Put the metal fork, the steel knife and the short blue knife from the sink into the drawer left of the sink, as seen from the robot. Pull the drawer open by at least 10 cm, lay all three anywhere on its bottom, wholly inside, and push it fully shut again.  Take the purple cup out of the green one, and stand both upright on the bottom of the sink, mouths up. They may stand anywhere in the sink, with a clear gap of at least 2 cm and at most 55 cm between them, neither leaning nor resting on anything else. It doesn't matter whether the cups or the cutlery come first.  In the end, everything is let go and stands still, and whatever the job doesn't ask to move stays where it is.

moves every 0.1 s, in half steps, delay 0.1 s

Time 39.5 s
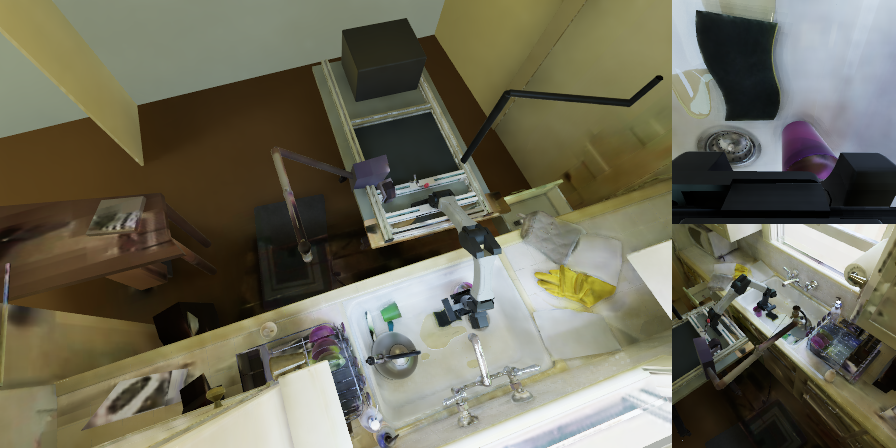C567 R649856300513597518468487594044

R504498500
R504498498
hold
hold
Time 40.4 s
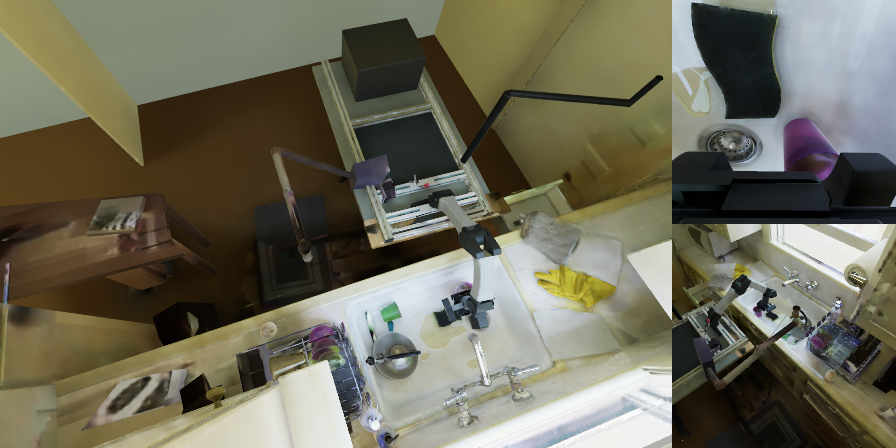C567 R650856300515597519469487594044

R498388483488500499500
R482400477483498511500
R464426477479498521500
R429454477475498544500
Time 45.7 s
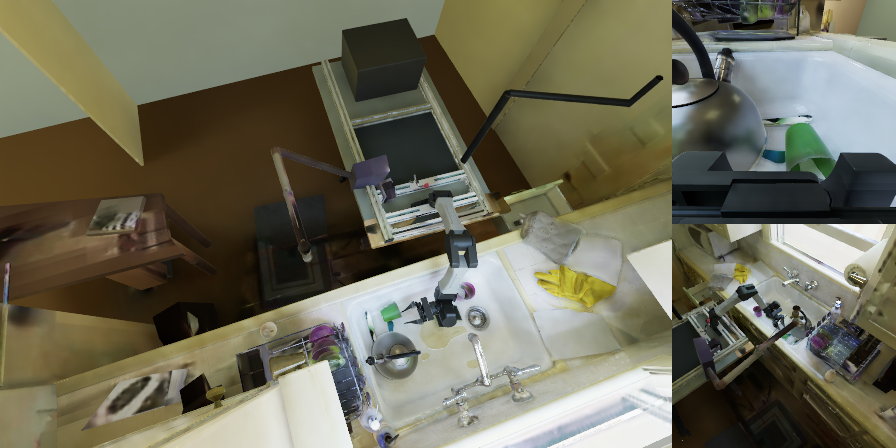C567 R572859280408532477476500597044

R494528510511498499500
R500524509509498500500
R500518504506498499500
R500518504506498499460
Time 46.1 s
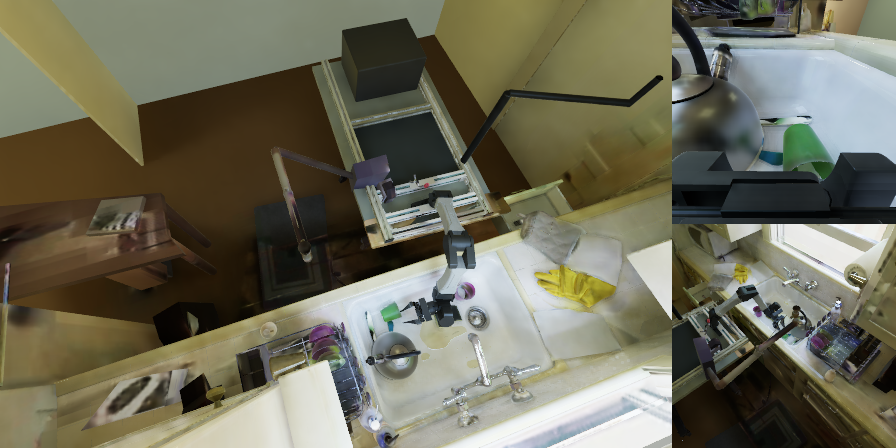C567 R570860280408532477475497597044

R500518504506498499460
R499516503504498500471
R500508500502498499492
R500502496
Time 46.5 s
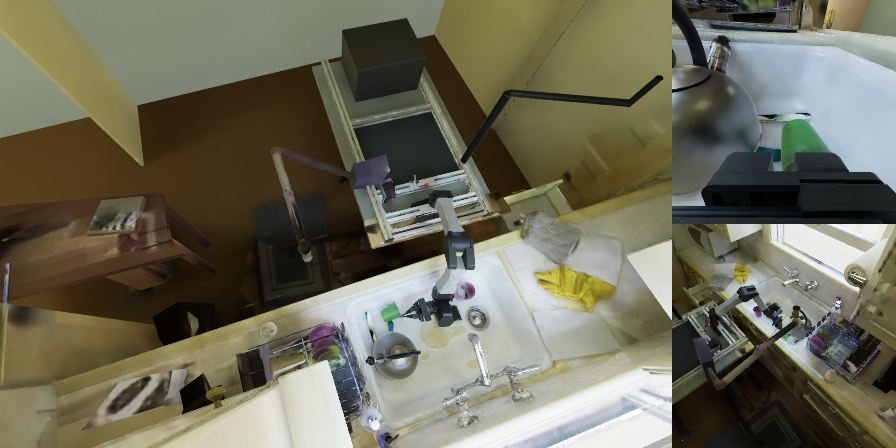C567 R570862281408533477474495596001

R500500496
R500500496
R500500496
hold
hold
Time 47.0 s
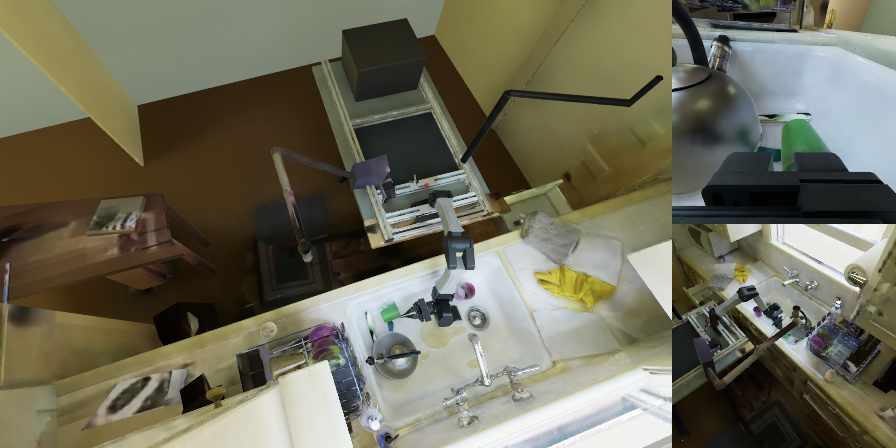C567 R570863281408533477474495596001

hold
R504458485495500494499
R508414471488500490499
R517392476493498477499
R526372476492498466499
R525386479496486464499
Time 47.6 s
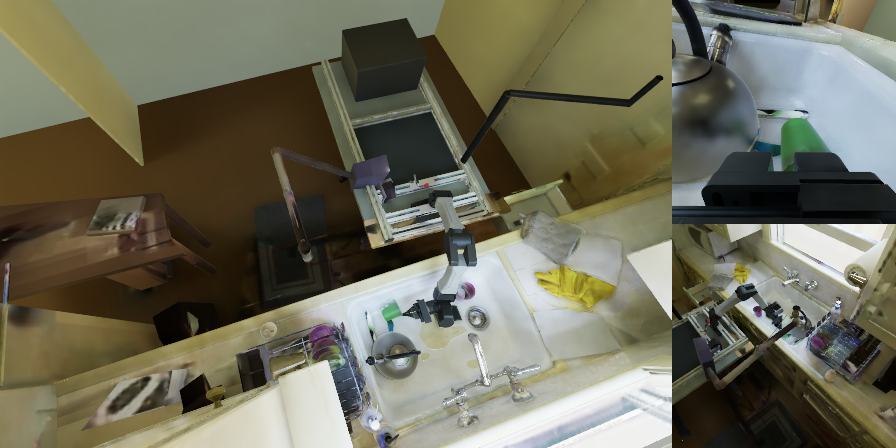C567 R571861283411540479472487595001

R526416481498474463499
R529450504516456463499
R534478533535442463499
R537484540542432462499
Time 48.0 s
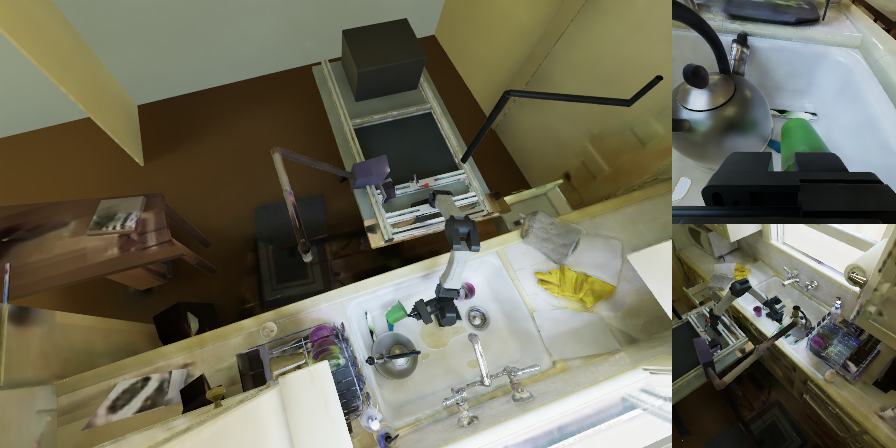C567 R575849281425559471458491590001

R540476536542426462499
R543466533539424461499
R544464530538422459499
R543466524537420466499
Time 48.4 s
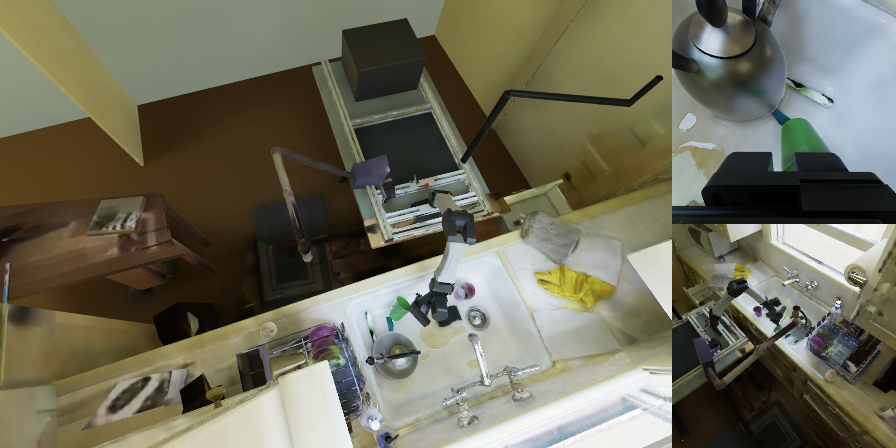C567 R580850289452582469428484568001

R539462508532420471499
R532462498531418485499
R529472495530416497499
R524490499531414505499
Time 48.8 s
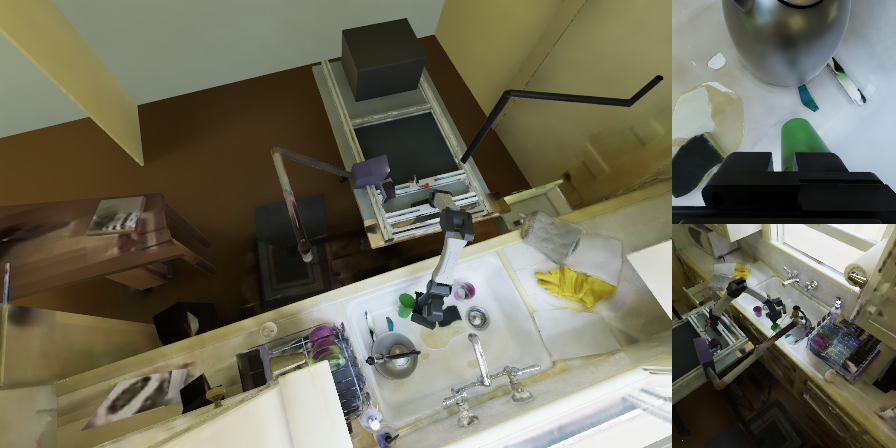C567 R585847293478594476407486533001

R526506512538414510499
R531512514542412513499
R529506508538412515499
R524502504536414514499
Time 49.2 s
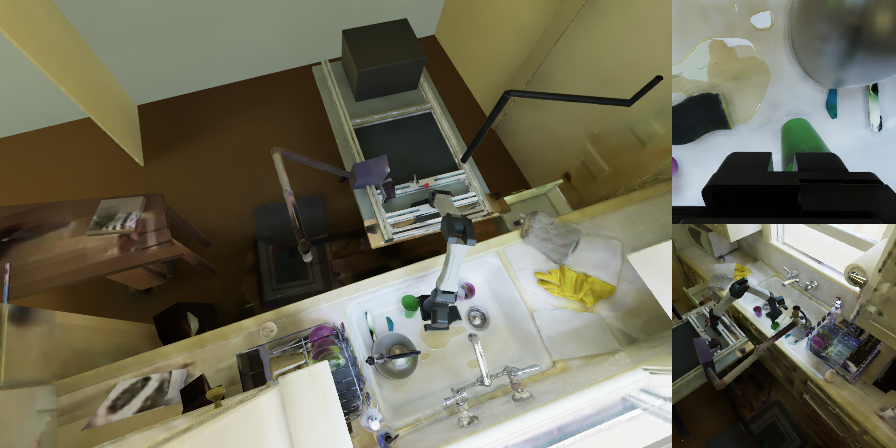C567 R589848295484598487401484495001

R518498505534414515499
R511498504532422516499
R507498505530428516499
R504498503526440516499
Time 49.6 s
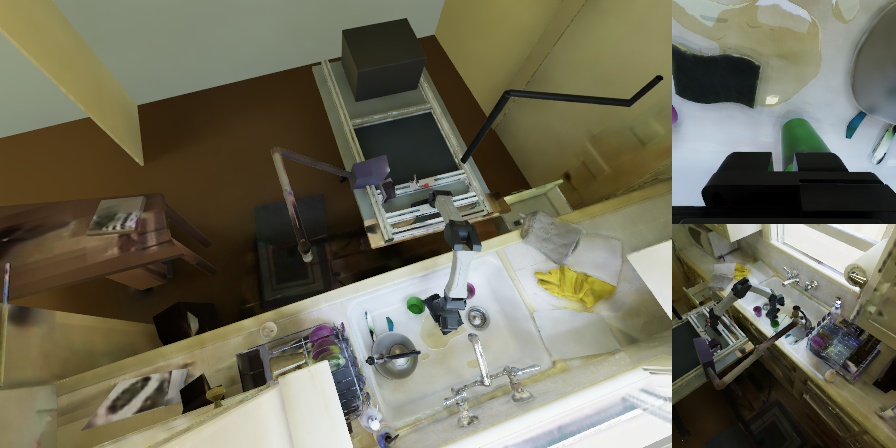C567 R594850298485599501415488449001

R502498499520450515499
R497506499513464514499
R495512498508474512499
R495514503505484511499
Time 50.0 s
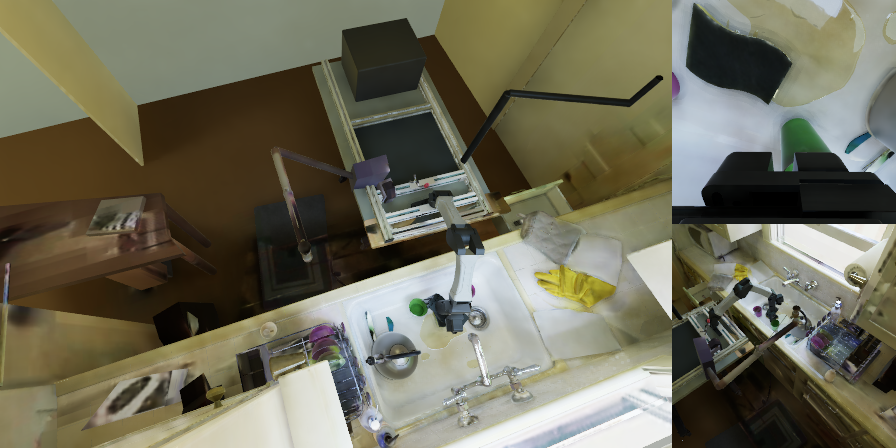C567 R595852298482598507429491430001

R496516502504490509499
R498508501502492508499
R499506503504494507499
R499502503504494507540
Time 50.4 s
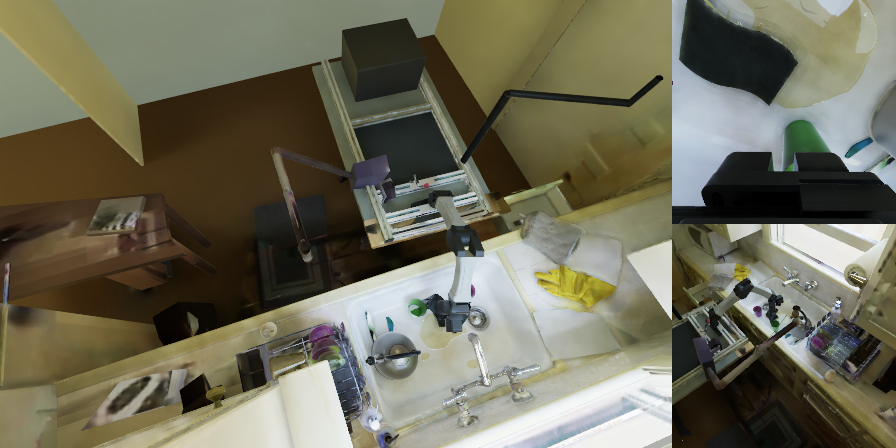C567 R595854298480598507432491427001

R500502504504494507540
R500500504502496508534
R499496503502496508513
R499494503501496506500
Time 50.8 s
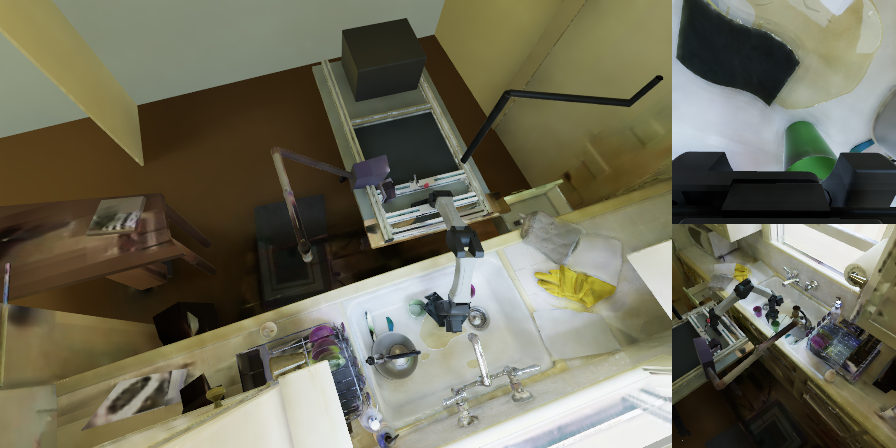C567 R595855298480598507432492427044

R500496504
R500498504
R498498505
R498500505
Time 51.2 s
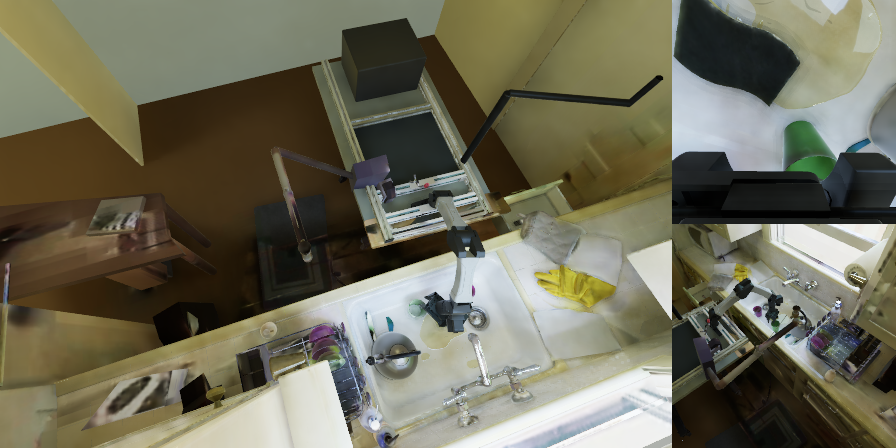C567 R595854298477597507434490426044

R500500504
hold
hold
hold
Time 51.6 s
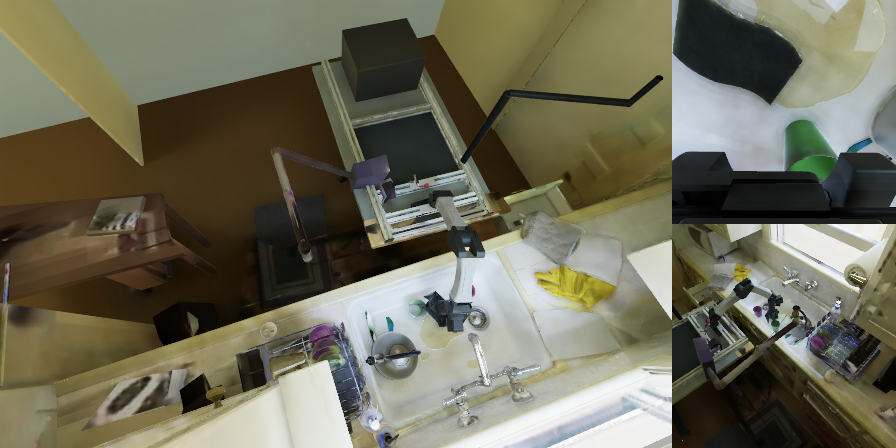C567 R595855298477597508434490425044

hold
R502496499
hold
R501496497
R501494497
R500494496
R500494496
R501496497
R501496497
R501496497
R501496497
R501496497
R501496497
R501496497
R501496497
R501496497
R501496497
R501496497
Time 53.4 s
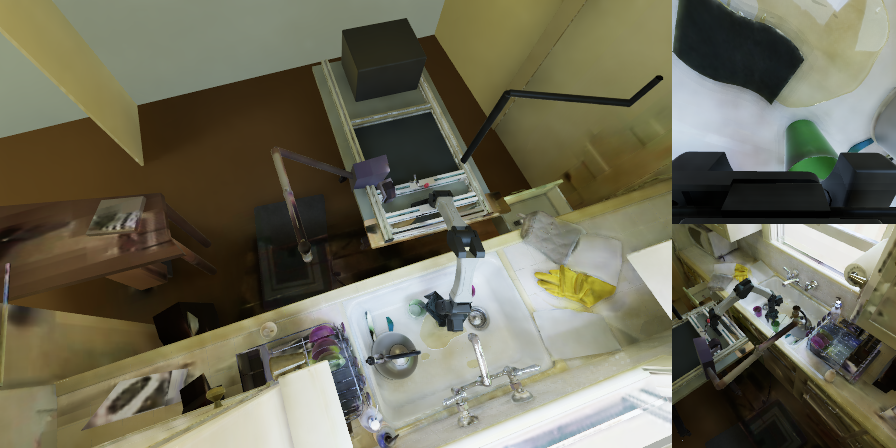C567 R595855299477597508434490425044

hold
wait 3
R499464489494500501500
R500428478488500499500
R498408483488502499500
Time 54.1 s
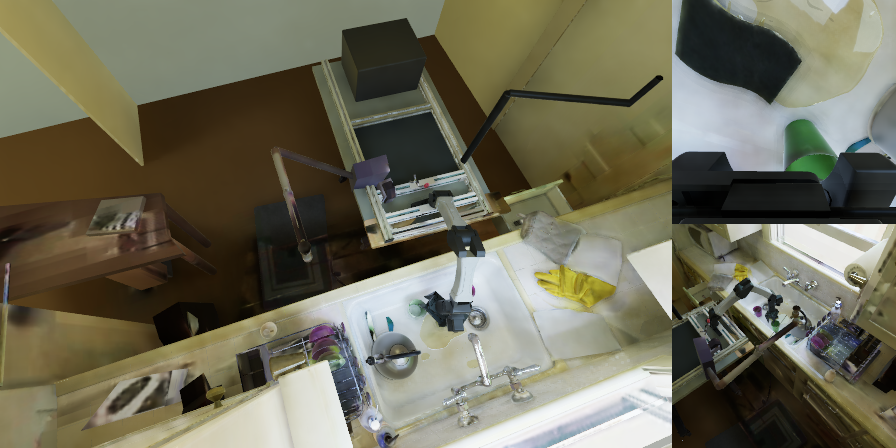C567 R595854298477597507434490426044

R497408490493502499500
R481444489492512493500
R467478483489522487500
R443498470479540475500
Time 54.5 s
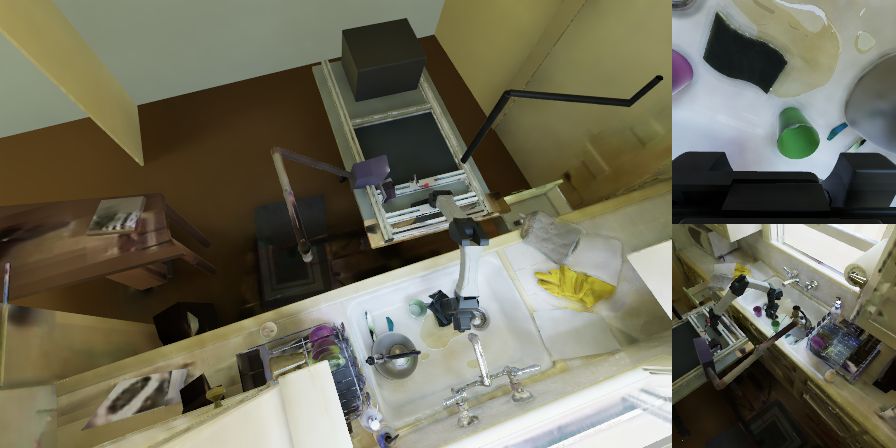C567 R595839296479598502433487427044

R418504460471556468500
R403518447460570464500
R403534443455576462500
R416562450460574464506
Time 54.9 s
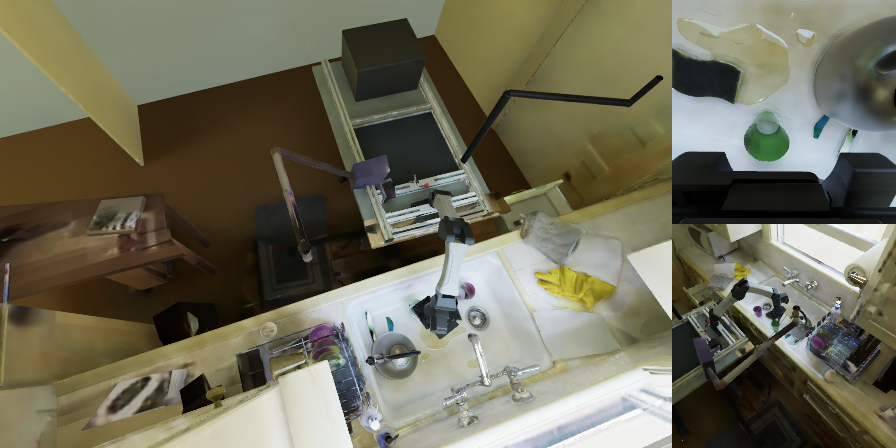C567 R580839288491599487414486451044

R427584460465570466506
R446602475476560469507
R463612492486552471500
R482600509498538477500
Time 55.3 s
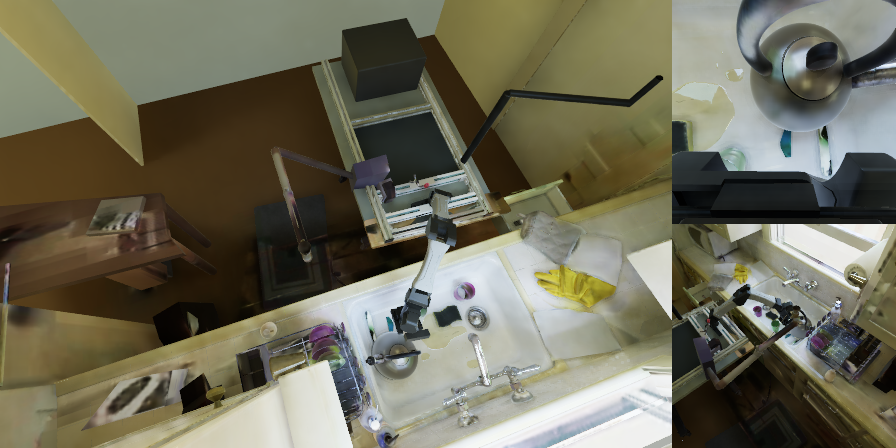C567 R564843277494592462402488486050

R493588517502530481500
R501574524506520486500
R504568527510514488500
R507566532513510489500
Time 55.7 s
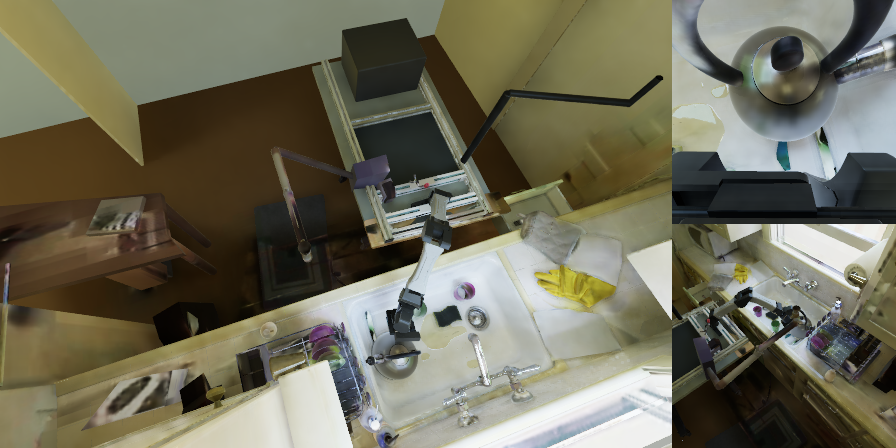C567 R562847275494590456400493498051

R504566531514508491500
R504566531514506491500
R504564531514506491500
R502556528512506492500
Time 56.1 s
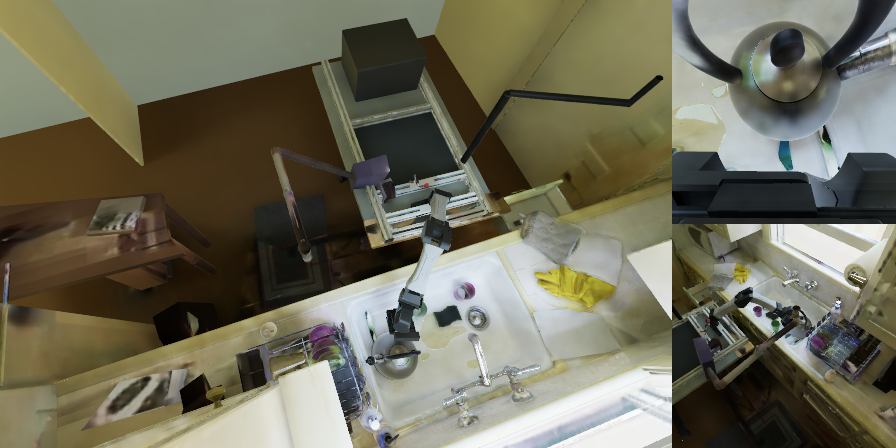C567 R563849275495590457400495500051

R501536520507504496500
R497512508
hold
R497494495
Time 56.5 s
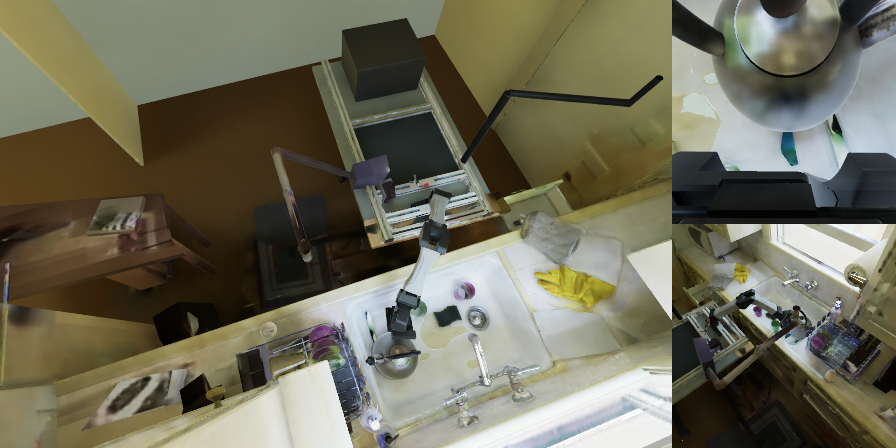C567 R563856279497592462400497501051

R497494495
R498496496
R498496496
R498496496
R499496498
R499496498
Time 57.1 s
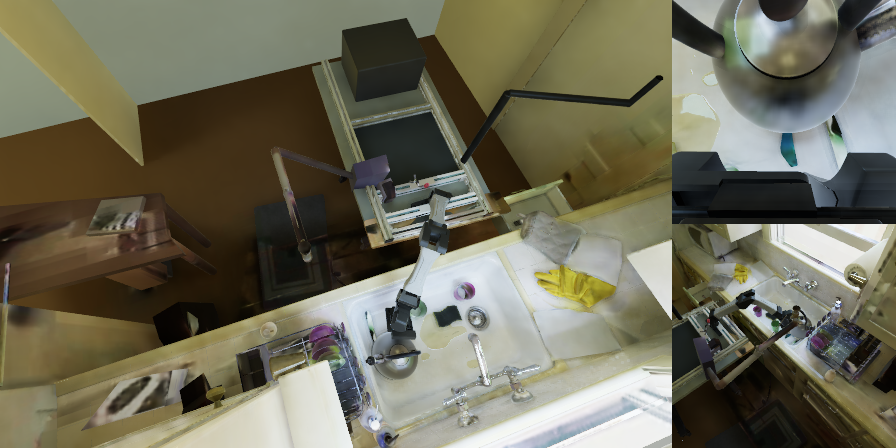C567 R563855279497592461400497502051

R499496498
R499496498
R499496498
R499496498
R499496498
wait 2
R499496498
R495504494500492500500
R492512488500486500500
R487530478500472500500
R482552473500460500500
R486572485501464497500
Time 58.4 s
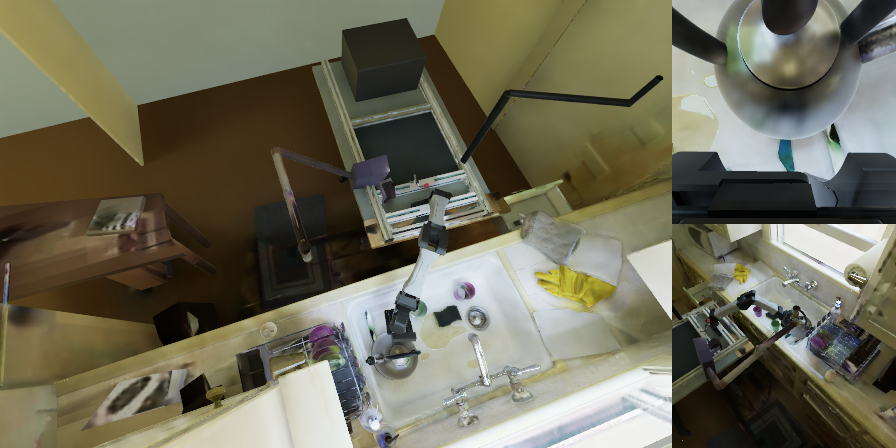C567 R561856276499592461400496495051

R494578496501472497500
R501562502501482497500
R503544496497488499500
R499530489496492500500
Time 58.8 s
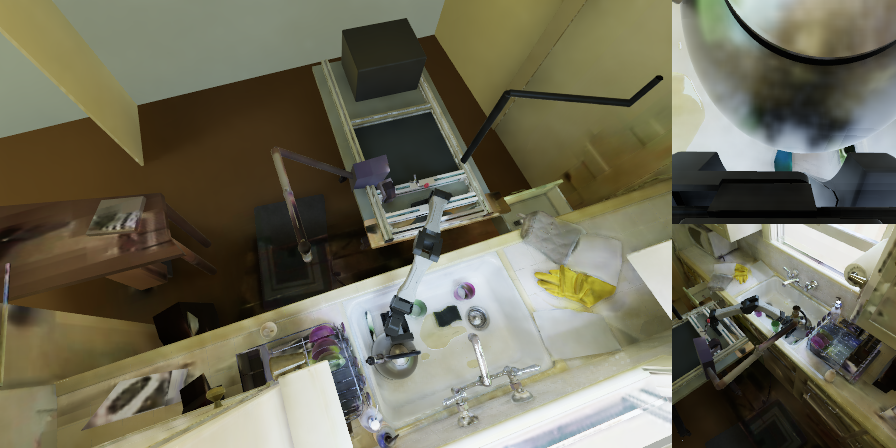C567 R560867277504593464401498484051

R499526489496494500500
R501530493
R503530496
R503522496
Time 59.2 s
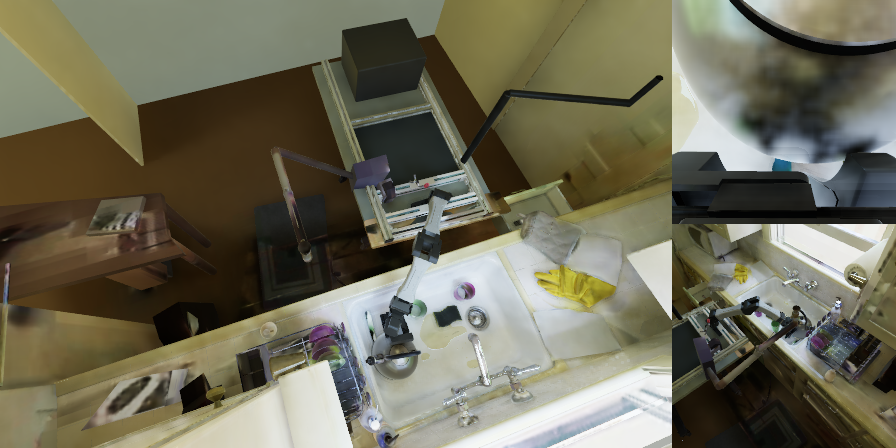C567 R560870276504592462402497483051

R502518495
R502518495
R502518495
R502518495
R503518496
R502516499499496498495
